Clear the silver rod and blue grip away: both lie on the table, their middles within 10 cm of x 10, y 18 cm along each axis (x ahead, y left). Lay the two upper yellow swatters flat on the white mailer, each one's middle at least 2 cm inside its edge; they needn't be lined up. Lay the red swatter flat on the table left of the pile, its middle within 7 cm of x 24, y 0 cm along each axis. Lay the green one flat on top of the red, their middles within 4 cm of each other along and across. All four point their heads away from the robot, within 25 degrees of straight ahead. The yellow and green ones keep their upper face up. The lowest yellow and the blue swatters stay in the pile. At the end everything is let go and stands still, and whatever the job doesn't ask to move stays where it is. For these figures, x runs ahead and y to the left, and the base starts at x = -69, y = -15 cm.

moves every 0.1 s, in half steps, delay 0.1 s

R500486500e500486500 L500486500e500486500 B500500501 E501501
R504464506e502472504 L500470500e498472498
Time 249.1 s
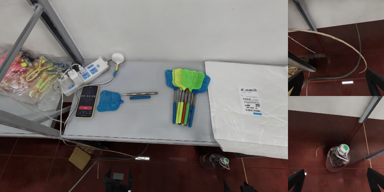C564 R605705227515565575599484494089e585669079 L463699243500560580599513490089e457669090 E500536

R504452506e502460504 L500458498e498460498
R504450504e500456502 L500452498e498456498
R502450504e500454502 L500452500e498454498
R502450504e500454502 L500454498e498454498
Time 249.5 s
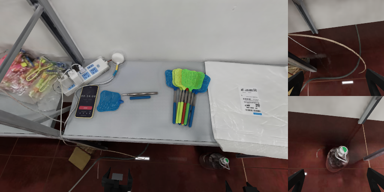C564 R605699227515565575599484494089e585663079 L463693243500560580599513490089e457663090 E500536

R504448504e500456504 L500454498e498454498
R504450504e500456504 L500454498e498456498
R504450504e502456504 L500454498e498456498
R502450506e502456504 L500454498e498456498
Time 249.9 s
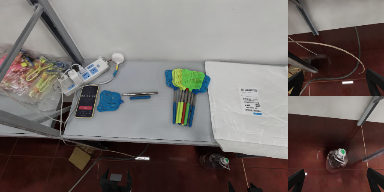C564 R605692227515565575599484494089e585656079 L463686243500560580599513490089e457656090 E500536

R502448506e500454504 L500454500e498454498
R502450504e500454502 L500454500e498454500
R504450504e500454502 L500454500e498454500
R504450504e502456502 L500456498e500456498
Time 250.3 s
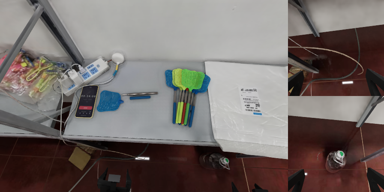C564 R605685227515565575599484494089e585649079 L463679243500560580599513490089e457649090 E500536

R504450504e502456502 L500456500e500456500
R504450504e500456502 L500456500e500456500
R502450504e500456504 L500454500e500456500
R502450504e500454504 L502456498e500454498
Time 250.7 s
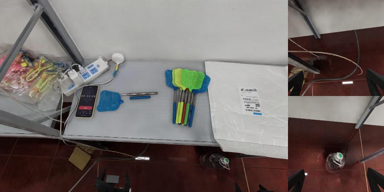C564 R605678227515565575599484494089e585642079 L463672243500560580599513490089e457642090 E500536

R504450504e500454504 L502456500e500454500
R504448506e502454504 L500454500e498454500
R504448506e502456504 L500456500e498456500
R504450504e500456502 L500456500e500456500
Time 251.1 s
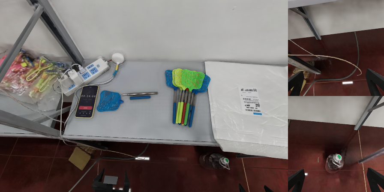C564 R605672227515565575599484494089e585636079 L463666243500560580599513490089e457636090 E500536

R502450504e500456502 L500456500e500456500
R502450504e500456502 L500456498e500456498
R504450504e502454502 L500456498e500454498
R504450504e502454502 L500456500e500454500
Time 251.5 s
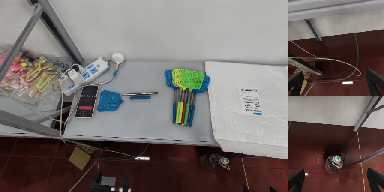C564 R605664227515565575599484494089e585628079 L463658243500560580599513490089e457628090 E500536

R504448504e500454504 L500454500e498454500
R502450504e500456504 L502456500e498456500
R502450506e500456504 L500456498e500456500
R504450506e500456504 L500456500e500456500
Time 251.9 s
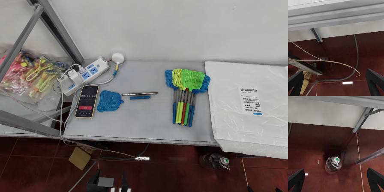C564 R605657227515565575599484494089e585621079 L463651243500560580599513490089e457621090 E500536

R504448504e502456502 L502456500e500456500
R504450504e502454502 L502456500e500454500
R502450504e500454502 L500456500e500454498
R502448504e500454502 L500456498e500454500
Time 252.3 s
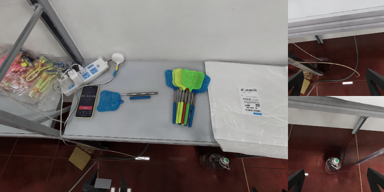C564 R605650227515565575599484494089e585614079 L463644243500560580599513490089e457614090 E500536

R504450504e500456502 L500456498e498456498
R504450504e500456502 L500456500e500456500
R502450504e500456504 L500456500e500456500
R502450504e502454504 L500456500e500456500
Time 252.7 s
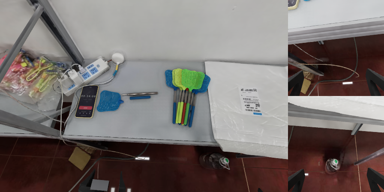C564 R605643227515565575599484494089e585607079 L463637243500560580599513490089e457607090 E500536

R504450506e502454504 L500456500e498454500
R504448506e500454504 L502456500e500454500
R502448504e500456502 L500456498e500456498
R502450504e500456502 L500456498e500456498
